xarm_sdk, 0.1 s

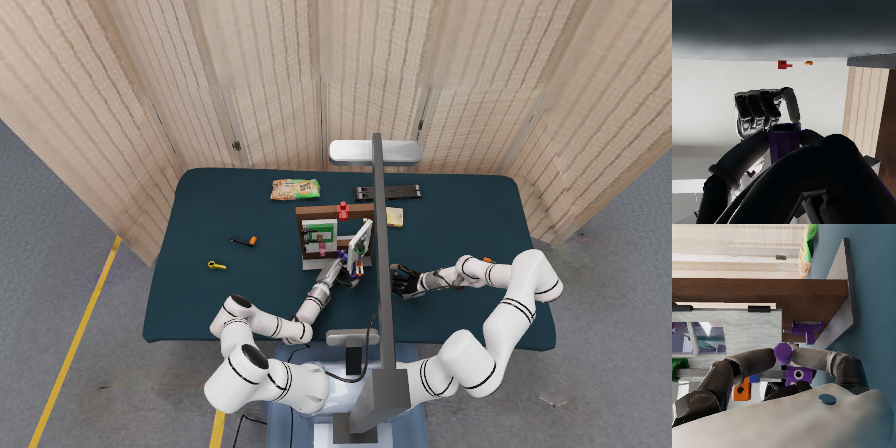R 388 -147 92, 56 83 -1, 1 -1 -100, 13, tips 14 97 113, 5 114 148, -8 78 94, -25 82 77, -43 76 77. L 374 -42 62, -2 -99 -10, 100 -2 0, 22, tips 18 96 115, 44 116 141, 34 75 79, 51 74 70, 61 80 51. Camera -129 49 1255, 51 -2 -86, -2 -100 0
right.set_servo_cartesian([387.8, -147.4, 92.3, -90.3, -0.6, -34.0])
right.set_gripper_position(108)
right.move_thumb(14.3, 96.6, 113.4)
right.move_index(4.5, 113.8, 148.0)
right.move_middle(-8.0, 77.6, 94.0)
right.move_ring(-24.7, 81.6, 77.4)
right.move_little(-43.2, 75.6, 77.3)
left.set_servo_cartesian([373.8, -41.6, 62.3, -178.1, 84.1, 90.8])
left.set_gripper_position(185)
left.move_thumb(18.0, 95.8, 114.7)
left.move_index(44.1, 115.7, 140.7)
left.move_middle(34.2, 75.4, 78.6)
left.move_ring(50.9, 74.3, 69.8)
left.move_little(60.9, 80.4, 51.1)

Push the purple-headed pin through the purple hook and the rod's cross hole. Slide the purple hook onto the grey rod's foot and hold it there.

right.set_servo_cartesian([387.8, -147.3, 92.4, -90.3, -0.5, -34.1])
right.set_gripper_position(0)
right.move_thumb(14.3, 96.5, 113.8)
right.move_index(4.5, 113.6, 147.9)
right.move_little(-43.2, 75.6, 77.1)
left.set_servo_cartesian([375.1, -41.6, 64.6, -180.5, 84.1, 88.5])
left.set_gripper_position(0)
left.move_thumb(18.1, 95.6, 115.2)
